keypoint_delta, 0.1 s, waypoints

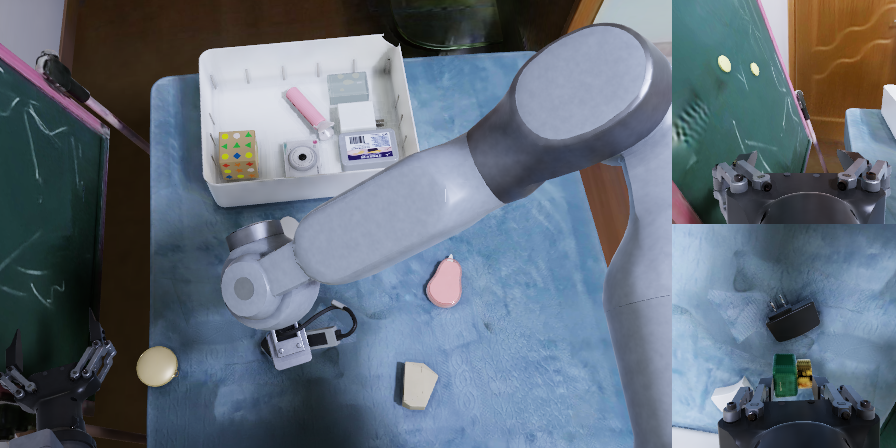R -93 957 345, -11 95 29, -94 0 -35, 41. L -355 884 282, -29 30 91, 95 0 31, 90. Camera 1016, 0 90 43, 100 0 0

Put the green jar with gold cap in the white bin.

R501476510461500485537500514
